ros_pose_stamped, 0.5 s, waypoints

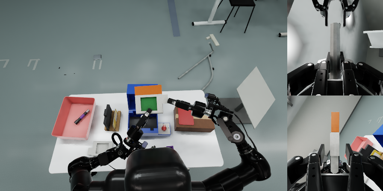R 393 -131 455, 37 93 0, 51 -21 -83, 43. L 361 -30 412, 64 -56 52, 50 -21 -84, 19. Camera 32 2 1157, 49 -1 -87, -3 -100 -1
right_pose: {position: {x: 0.3925, y: -0.1313, z: 0.4550}, orientation: {x: -0.705, y: -0.071, z: -0.328, w: 0.625}}
right_gripper: {position: 0.0431}
left_pose: {position: {x: 0.3613, y: -0.0302, z: 0.4119}, orientation: {x: -0.165, y: 0.460, z: -0.760, w: 0.428}}
left_gripper: {position: 0.0192}

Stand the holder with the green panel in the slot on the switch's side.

right_pose: {position: {x: 0.4023, y: -0.1028, z: 0.4554}, orientation: {x: -0.708, y: -0.065, z: -0.323, w: 0.625}}
right_gripper: {position: 0.0435}
left_pose: {position: {x: 0.3617, y: -0.0300, z: 0.4122}, orientation: {x: -0.165, y: 0.460, z: -0.760, w: 0.428}}
left_gripper: {position: 0.0000}
